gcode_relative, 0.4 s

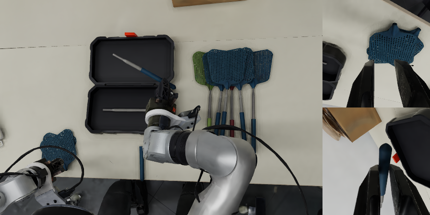R 368 -76 155, 92 1 -40, -35 49 -80, 12. L 177 217 89, 29 7 -95, -41 91 -6, 23. Camera 145 -201 864, 22 17 -96, 2 -98 -17

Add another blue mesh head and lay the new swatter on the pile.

T1 G91 G1 X0.0 Y0.0 Z0.0 A0.0 B0.0 C0.0 S0.0
T2 G91 G1 X-2.7 Y2.3 Z-12.6 A1.6 B-0.2 C-0.6 S24.4
